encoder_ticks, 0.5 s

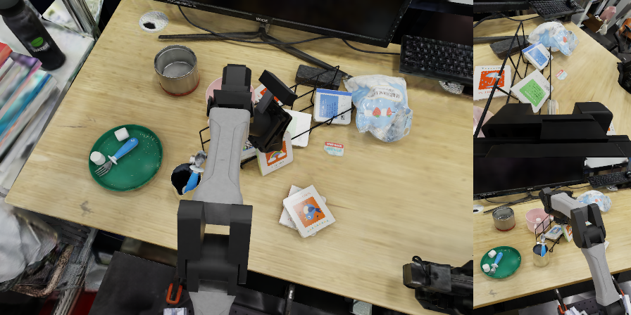R joints 10 133 117 -54 44 41, 506 -8 72, 37 -64 -68, -68 -68 27, 24. Camera 151 -7 753, 40 11 -91, 26 -97 0
2164,3566,3381,1439,2549,2509,24

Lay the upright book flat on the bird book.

2163,3568,3392,1426,2548,2513,10
